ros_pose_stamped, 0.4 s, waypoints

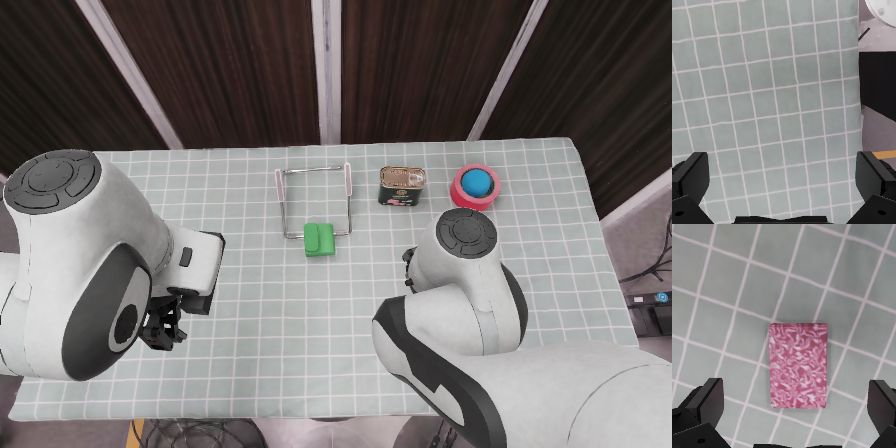R 400 -121 113, 2 -1 -100, -91 -41 -1, 84. L 319 241 289, -6 0 -100, -100 2 6, 85. Camera 192 9 907, 40 4 -92, 8 -100 -1
right_pose: {position: {x: 0.4003, y: -0.1205, z: 0.1126}, orientation: {x: -0.841, y: 0.541, z: -0.010, w: 0.001}}
right_gripper: {position: 0.0845}
left_pose: {position: {x: 0.3191, y: 0.2406, z: 0.2891}, orientation: {x: 0.700, y: -0.714, z: -0.021, w: 0.021}}
left_gripper: {position: 0.0849}

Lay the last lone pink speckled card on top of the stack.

right_pose: {position: {x: 0.3915, y: -0.1244, z: 0.1180}, orientation: {x: -0.844, y: 0.536, z: 0.000, w: -0.003}}
right_gripper: {position: 0.0850}
